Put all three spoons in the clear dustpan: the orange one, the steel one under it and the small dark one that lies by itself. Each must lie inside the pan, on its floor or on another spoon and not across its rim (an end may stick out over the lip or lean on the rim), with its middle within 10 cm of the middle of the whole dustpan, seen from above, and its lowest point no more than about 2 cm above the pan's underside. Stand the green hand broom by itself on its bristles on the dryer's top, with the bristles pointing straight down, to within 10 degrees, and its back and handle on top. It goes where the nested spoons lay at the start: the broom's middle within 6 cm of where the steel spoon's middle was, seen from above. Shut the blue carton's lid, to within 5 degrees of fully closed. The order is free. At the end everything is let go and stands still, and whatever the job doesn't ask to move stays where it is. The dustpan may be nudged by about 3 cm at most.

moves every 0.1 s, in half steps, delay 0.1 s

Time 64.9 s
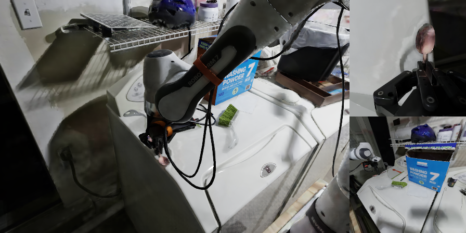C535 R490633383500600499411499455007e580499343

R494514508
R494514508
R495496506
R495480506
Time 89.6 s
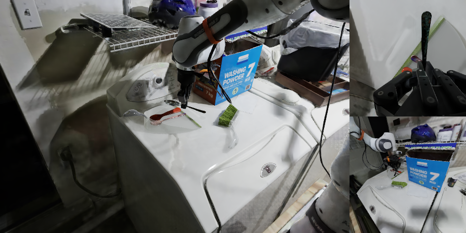C535 R514620439500600499469499405008e583503357

R492482457501440498493
R494482458503440500493
R494482458503440500493
R495482459503440500493
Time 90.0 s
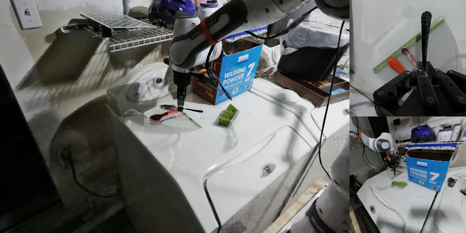C535 R510620434500600499498499400008e583502355

R501482471503456500493
R503482475503460500493
R505482476503462500493
R505482476503462500493
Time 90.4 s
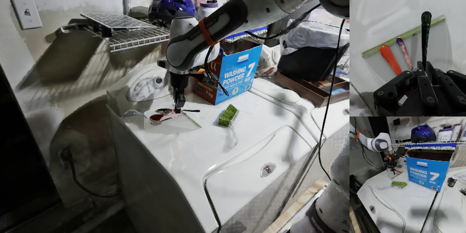C535 R507620429500600499520499402008e583502354

R507482480503470500493
R507482480503472500493
R507482483503472500493
R506484482503472500493
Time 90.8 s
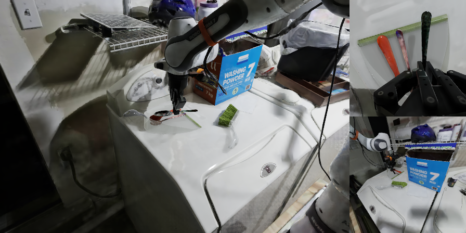C535 R505620427500600499534499406008e583501354

R506484482503472500493
R509484484504478498493
R513482489504486498493
R515482493503492500493
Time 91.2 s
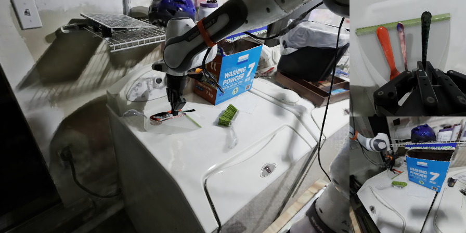C535 R504620425500600499544499410008e583501353

R516482495503494500493
R516482495
R515484493
R515484493
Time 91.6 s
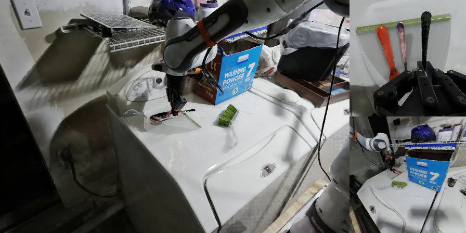C535 R504620425500600499545499411008e583501353

R515484493
R515482493
R515482493
R514484495
R511486496
R511490496
